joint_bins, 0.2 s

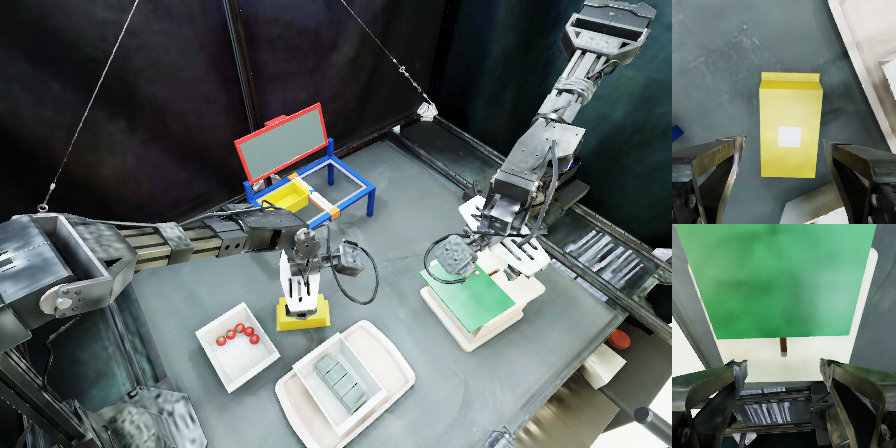R joints 16 3 15 7 82 25, -118 -178 151, -5 -24 -97, 99 -16 -1, 63. L joints 11 10 25 0 54 40, 71 121 68, 0 -1 -100, -88 48 -1, 62. Camera -246 265 681, 53 -38 -76, -59 -81 0

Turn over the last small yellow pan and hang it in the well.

128 128 128 128 128 128 255 128 128 128 128 128 128 255
